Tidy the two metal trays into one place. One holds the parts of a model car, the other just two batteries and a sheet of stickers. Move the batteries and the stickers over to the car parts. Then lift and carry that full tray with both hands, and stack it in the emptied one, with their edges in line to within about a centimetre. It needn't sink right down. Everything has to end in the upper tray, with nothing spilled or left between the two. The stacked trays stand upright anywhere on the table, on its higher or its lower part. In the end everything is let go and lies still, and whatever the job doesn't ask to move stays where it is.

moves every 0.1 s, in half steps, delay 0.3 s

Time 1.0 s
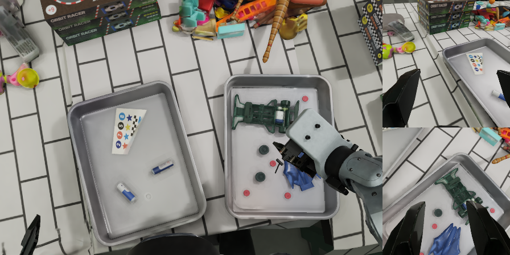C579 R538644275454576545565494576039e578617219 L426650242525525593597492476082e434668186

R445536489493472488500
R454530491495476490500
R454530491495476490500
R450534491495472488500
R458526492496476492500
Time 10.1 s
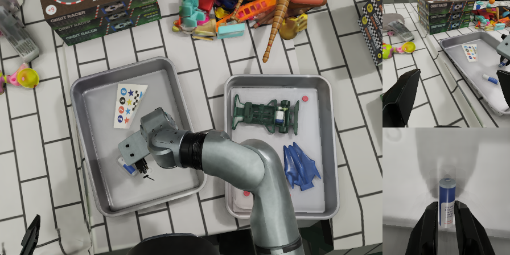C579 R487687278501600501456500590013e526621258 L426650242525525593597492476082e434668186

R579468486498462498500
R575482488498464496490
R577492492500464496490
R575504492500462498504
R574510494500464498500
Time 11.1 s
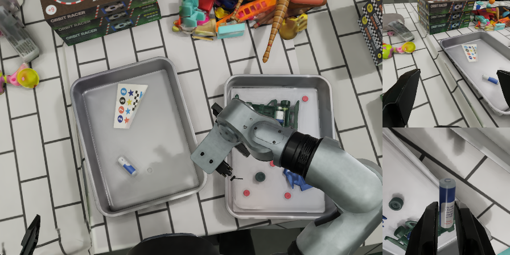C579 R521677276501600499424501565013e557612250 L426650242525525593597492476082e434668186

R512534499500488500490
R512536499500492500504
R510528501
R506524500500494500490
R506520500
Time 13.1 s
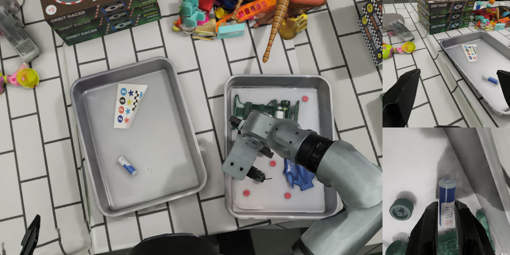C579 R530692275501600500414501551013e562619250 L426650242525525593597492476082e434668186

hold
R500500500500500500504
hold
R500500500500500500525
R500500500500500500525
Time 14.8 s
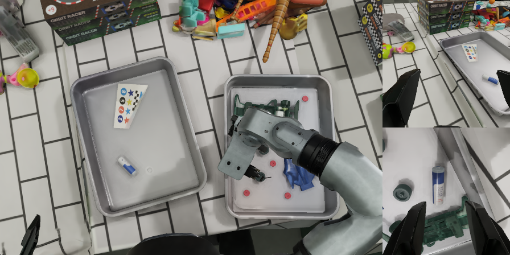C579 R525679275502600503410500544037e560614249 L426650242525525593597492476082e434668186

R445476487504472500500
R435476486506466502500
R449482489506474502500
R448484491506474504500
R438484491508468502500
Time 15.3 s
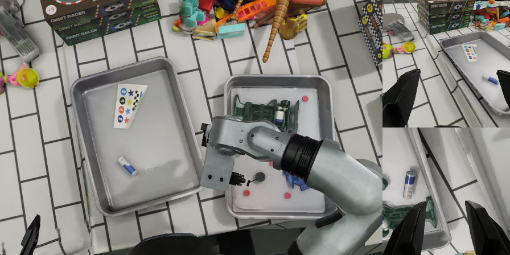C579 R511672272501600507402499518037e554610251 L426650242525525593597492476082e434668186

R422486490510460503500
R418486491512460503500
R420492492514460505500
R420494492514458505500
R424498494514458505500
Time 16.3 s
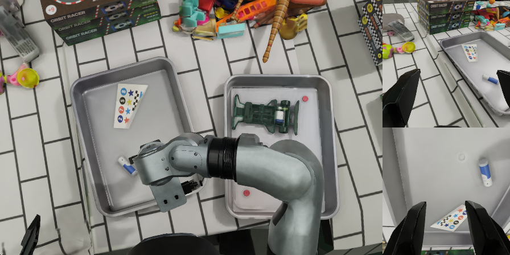C579 R482671264491598517407498462037e531611255 L426650242525525593597492476082e434668186

R456520502510474503500
R472522504508482502500
R482522507506488502500
R486526505504490502500
R492520508504494500500
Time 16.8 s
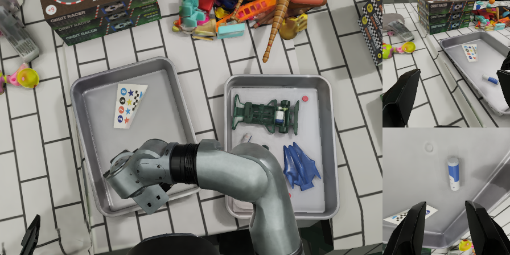C579 R469677262484596521421500438037e520616255 L426650242525525593597492476082e434668186

R494518506504496500500
R494514506504496500500
R494514506504496500500
R494514506504496500500
R496514508
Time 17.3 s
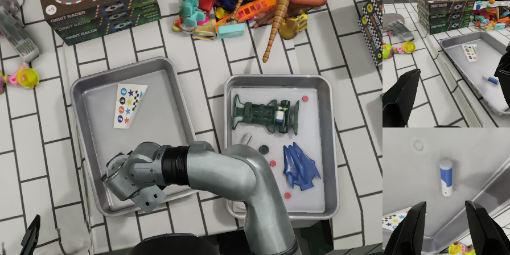C579 R466682262482596521426500433037e517619255 L426650242525525593597492476082e434668186

R498508508
R500504508
R500500506
R500500506
R502500506
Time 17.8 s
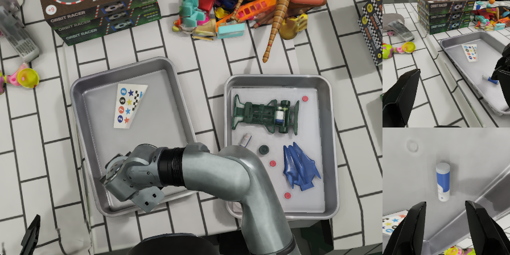C579 R465684262481596521427501431037e516620255 L426650242525525593597492476082e434668186

R502500506
R502500504
hold
hold
hold
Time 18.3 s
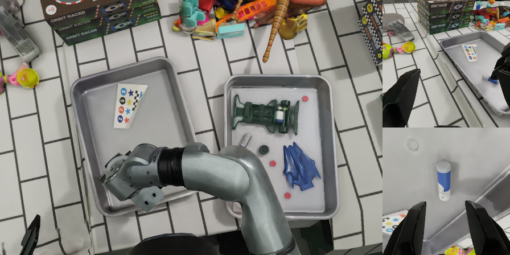C579 R465684262481596522427501432037e516620255 L426650242525525593597492476082e434668186

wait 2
R500506500500498500500
R500512500
R500516500502496500500
R498516500
R498518498
R498518498
R498518500500496500500
R498516500
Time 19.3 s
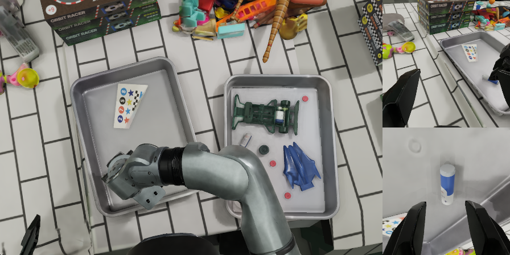C579 R465687263481595523428502431037e516622255 L426650242525525593597492476082e434668186

R498516500
R500516498
R498516500
R498516500
R498510500
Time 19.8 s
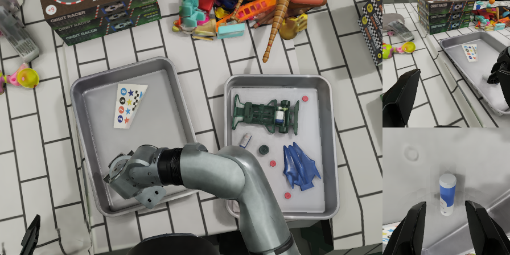C579 R465690263480595522429502430037e515624256 L426650242525525593597492476082e434668186

R500504500
hold
hold
R500502496
R500502496
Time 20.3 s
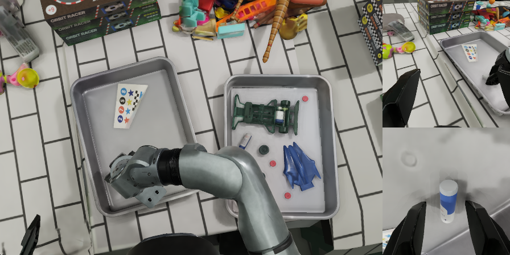C579 R465692263480595523429502430037e515625256 L426650242525525593597492476082e434668186

hold
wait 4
R500502498500500500471
R500502498500500500471
R502502500500500500483
R502502500500500500495
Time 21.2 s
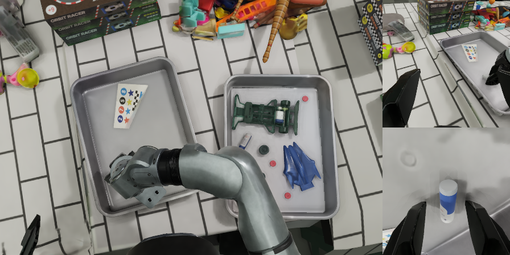C579 R464692263479595522429501430025e515625256 L426650242525525593597492476082e434668186

R502502500500500500495
R502502500500500500495
hold
hold
R508470500
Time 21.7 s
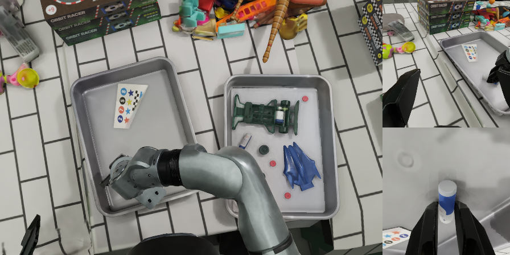C579 R465692263479595523429501430013e515625256 L426650242525525593597492476082e434668186

R514440501
R538412494498508500490
R557402489496514502490
R571422484496516502504
R569444484496516502500
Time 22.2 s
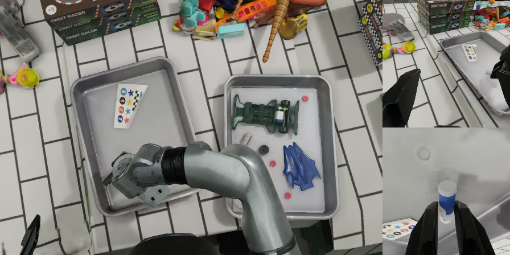C579 R468687264481595524429503430013e518621256 L426650242525525593597492476082e434668186

R567460482498514502490
R541474486498510502490
R543482486500510502504
R555484491500514504500
R574480494500518504500
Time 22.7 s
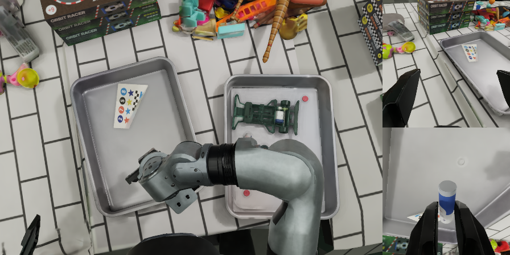C579 R485673263485596525420503440013e535610255 L426650242525525593597492476082e434668186

R548488493500512502490
R548494493500510500490
R558500493500514500504
R576500498500520502500
R550502497500512500500
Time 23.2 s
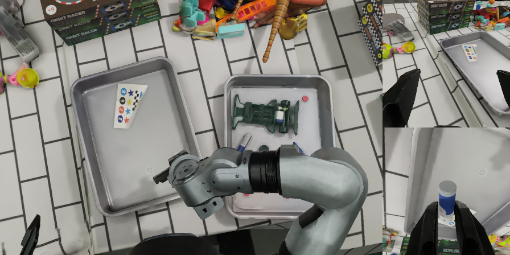C579 R497671262486596526415502448013e548609252 L426650242525525593597492476082e434668186

R550510497502510500490
R558518495502512500490
R574524496502518500504
R546516499502510500500
R542526500502510500490
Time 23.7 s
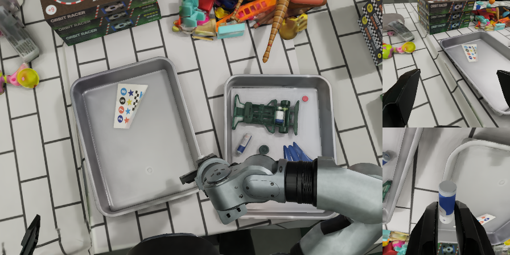C579 R509672261489596527409501458013e559610247 L426650242525525593597492476082e434668186

R548538499502510500490
R558544501502514500504
R538530502502508500500
R522532501502506500500
R514534501502502500490
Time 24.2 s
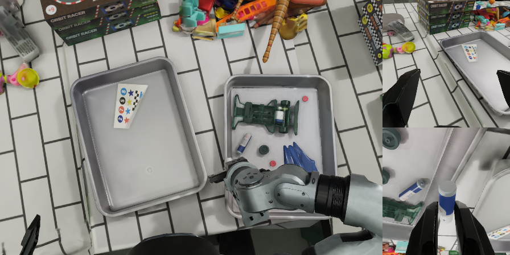C579 R524679260492596528405501470013e569615241 L426650242525525593597492476082e434668186

R512534503504504500490
R508528504504502500504
R504522504
R502518504502502502490
R504516504
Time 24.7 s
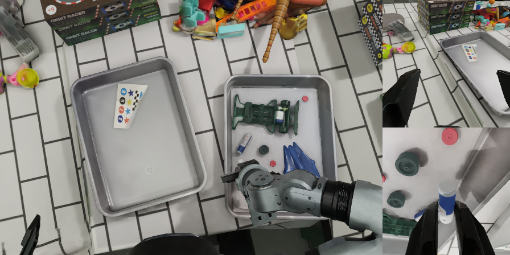C579 R528687260494596529404502474013e572618239 L426650242525525593597492476082e434668186

R504514502502502502504
R504514502
R502514502
R500508502502502500490
R498502504
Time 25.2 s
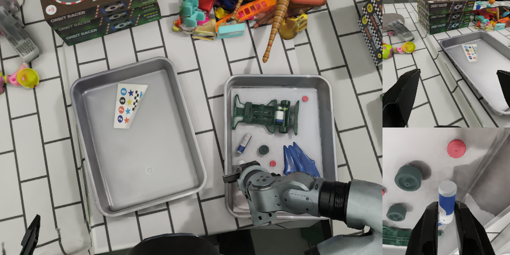C579 R529691260494596529403501474013e572620240 L426650242525525593597492476082e434668186

R498500504502502502504
hold
hold
R500498502500500500490
hold
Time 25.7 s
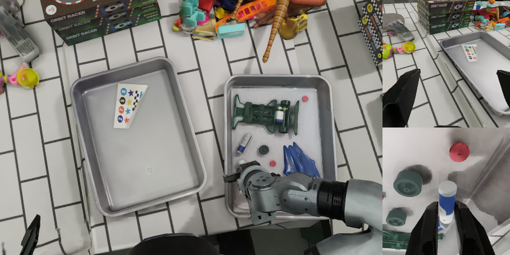C579 R529692261494595529403501475013e572620240 L426650242525525593597492476082e434668186

R500500500500500500504
hold
hold
R498500498500500500490
hold
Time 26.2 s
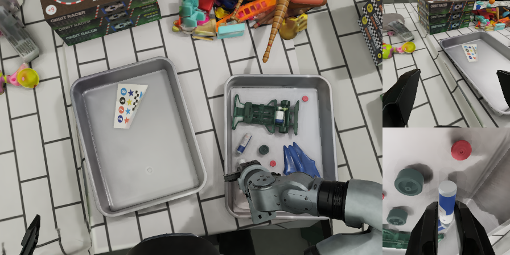C579 R530692261494595530403502475013e572620240 L426650242525525593597492476082e434668186

R500500498500500500504
hold
hold
R500500500500500500521
R500500500500500500521
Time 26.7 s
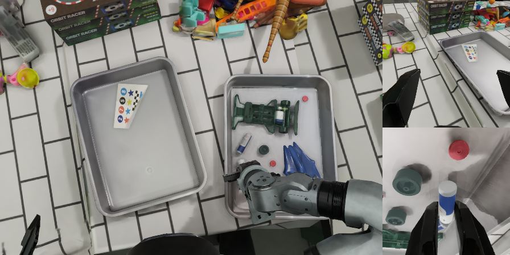C579 R529692261494595530403501476013e572620240 L426650242525525593597492476082e434668186

R500500500500500500514
hold
hold
hold
hold
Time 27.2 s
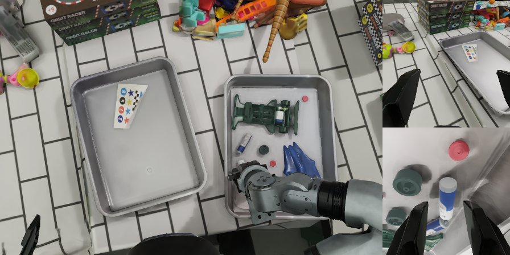C579 R529692261494595530403501476033e573620239 L426650242525525593597492476082e434668186

R514472509
R527446518500502504500
R545442525500506508500
R555458527497506510500
R562468534499508512500
R541478524502504508500
R544482531504504506500
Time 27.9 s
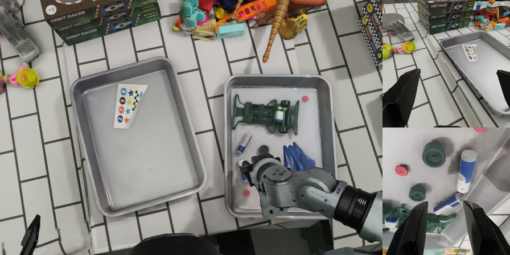C579 R535684265492594532402499478033e575618232 L426650242525525593597492476082e434668186

R550484537504506508500
R569480550505510510500
R548484535506508508500
R550486535506508508500
R556488539505508510500
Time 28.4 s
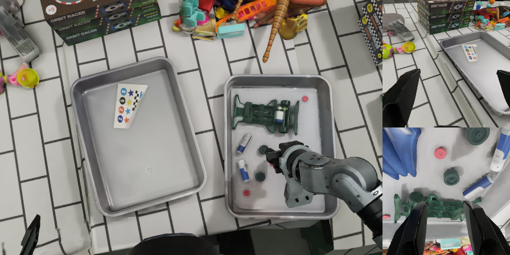C579 R546680271486594532402491484033e578619225 L426650242525525593597492476082e434668186

R573488550507512510500
R552490537506510506500
R552494535506510508500
R558496539505510510500
R568498546505512510500
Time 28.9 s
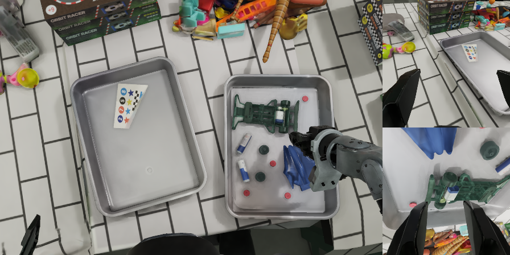C579 R558678279481591537402484490033e578619224 L426650242525525593597492476082e434668186

R552494539506508508500
R544496533506508506500
R538500528506508506500
R538502528506508504500
R533498526508506504500
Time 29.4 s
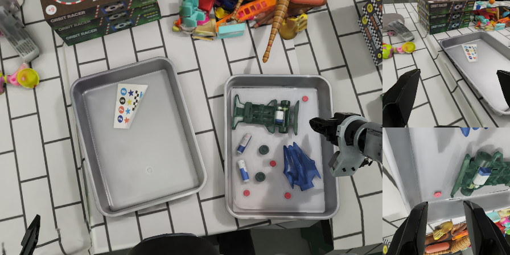C579 R569678286477589539403476497033e577619229 L426650242525525593597492476082e434668186

R529498522506506504500
R523498517506504504500
R521496517504504502500
R521496515504504502500
R519496515504504502500
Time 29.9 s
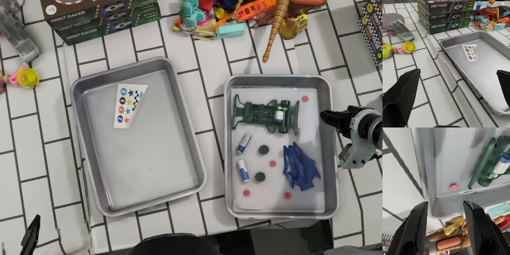C579 R574680290475588541404472499033e576620233 L426650242525525593597492476082e434668186

R519498513504504500500
R515496511504504500500
R510494507
R508494504
R506494504
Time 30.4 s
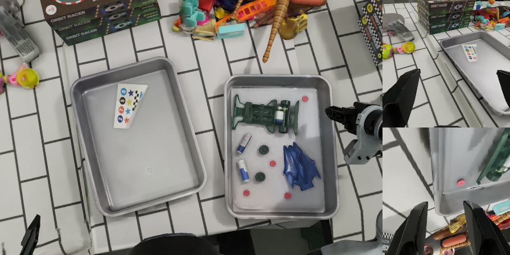C579 R577680292474587542404471501034e575621236 L426650242525525593597492476082e434668186

R506494504
R506494504
R504496504
R502498504
hold
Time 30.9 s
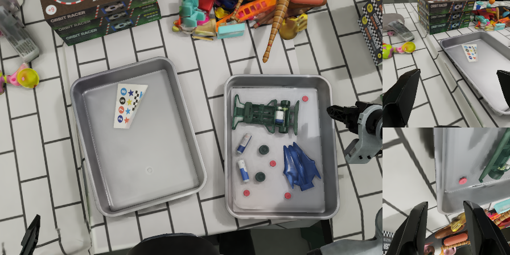C579 R578680292474587543404471501034e574621236 L426650242525525593597492476082e434668186

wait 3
L500500502e500500502
L502502506500502500500e498502504
L503504514500504498500e498502508
L507506524500508498500e495502514
L510506535502510498500e493504518
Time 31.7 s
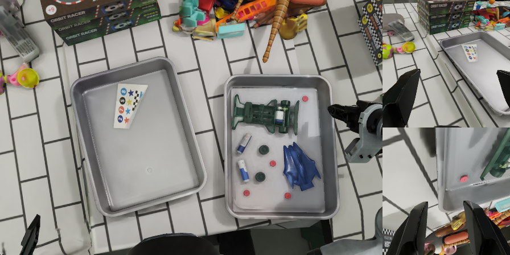C579 R578680293475586544404471501034e574621236 L426650242526525593597492475082e434669186

L516508543502512498500e493504524
L519508549502516496500e490504528
L525508555500518496500e490502532
L529510562500518496500e490502535
L538510566502518496500e490502537
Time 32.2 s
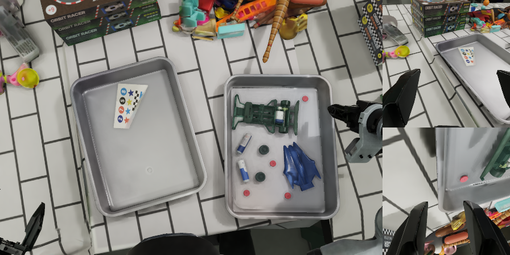C579 R578680293475586544404471501034e574621236 L428651249533523592595490469082e433670190

L544508571502520496500e492502540
L552506573502520496500e490498543
L556506573500520496500e491496548
L562506574500518496500e493496548
L568506572498518496500e493492550
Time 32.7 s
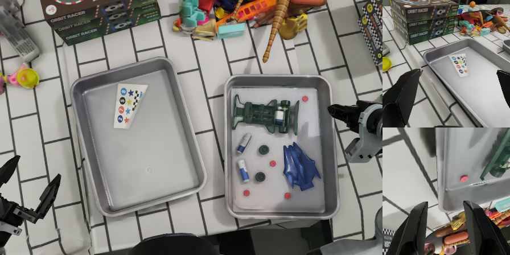C579 R578680293475586544404471501034e574621236 L435653262543521588590487459082e431670198

L572506570496516496500e493490550
L576508566494514498500e495488550
L579512560492512498500e497486548
L577516556492510500500e497484546
L573518552490508499500e499482546
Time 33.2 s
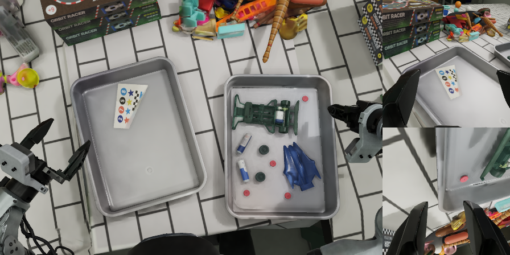C579 R578680293475586544404471501034e574621236 L449655280554521581584483448082e429668209

L570522546486504503500e499480546
L562528542484500505500e500478544
L556532535484498507500e500476540
L548540531481494509500e502476536
L536538528481492511500e502476536
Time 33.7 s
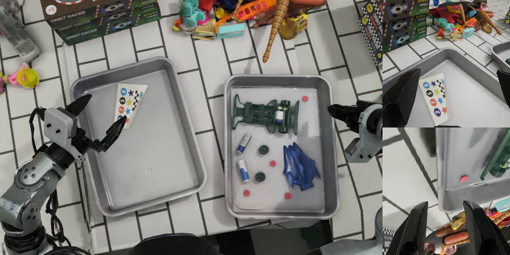C579 R578680293475586544404471501034e574621236 L463660290557529577582480447082e429665219

L529542522479488515500e502474534
L517544519481486517500e502474530
L507542514483484519500e503474526
L499542512483484519500e503476524
L491534512485482519500e503476522
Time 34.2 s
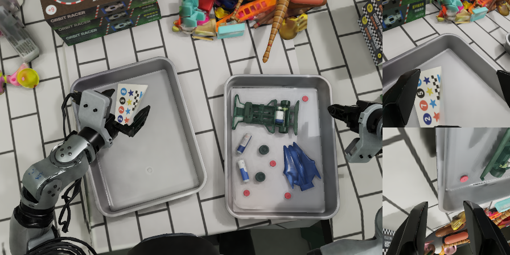C579 R578680293475586544404471501034e574621236 L471671296547549574588481457082e429659227

L486532507487482519500e503478520
L482526505489484517500e503480516
L480516507491484516500e501480514
L480510507493486514500e503482514
L484504507495488512500e501486512
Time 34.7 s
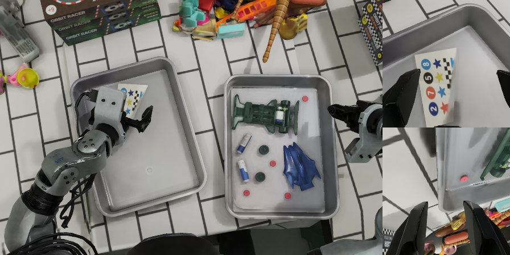C579 R578680293475586544404471501034e574621236 L469682297528565571595491471082e430655231

L488498505499490510500e502488508
L493490510502494506500e502490506
L497484510e500494504
L501480510506500498500
L506478508506500498500
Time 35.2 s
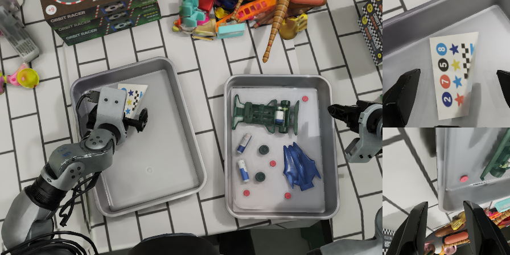C579 R578680293475586544404471501034e574621236 L464687296515572567598500479082e430653233

L507476510508500496500
L507476510508502496500
L509476511508502496500
L506480508506502498500
L504486506
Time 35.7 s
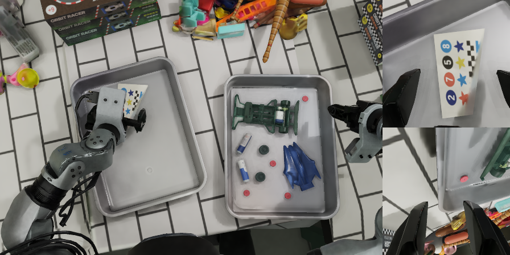C579 R578680293475586544404471501034e574621236 L464687296514573567598500480082e430653233

L502494504
hold
hold
hold
hold
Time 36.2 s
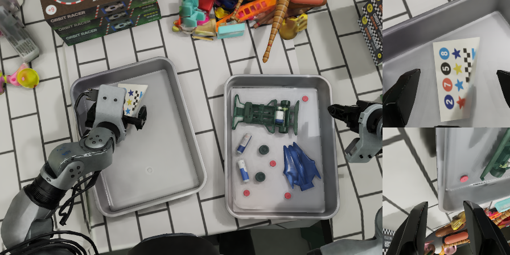C579 R578680293475586544404471501034e574621236 L464685297515571569598500479082e430652233

hold
L500502500500500500486
L500506500500500500486
L500510502500500500492
L500512502
L498514500
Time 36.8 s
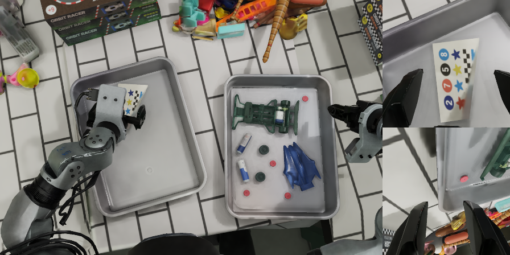C579 R578680293475586544404471501034e574621236 L464685297515570569598500479072e430652233

L498516498e506520496
L498514500e506522496
L498510500
L492504504
L498510500
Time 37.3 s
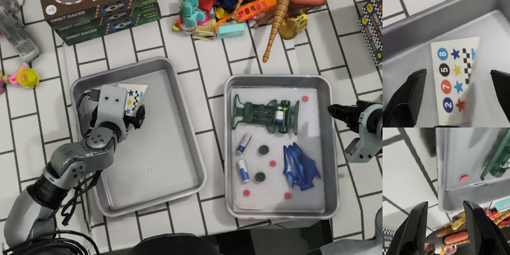C579 R578680293475586544404471501034e574621236 L465687298516570569598499479068e431654233

L498512500
L498514498
L498514498
L500514498
L500514498500502500500
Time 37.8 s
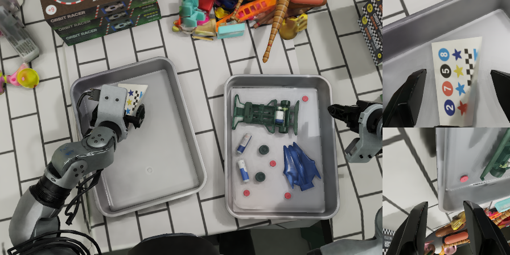C579 R578680293475586544404471501034e574621236 L464688298515570570598500479068e431656233

L500514498
L500514498e504514496
L498512498e506514496
L496512500
L496510500
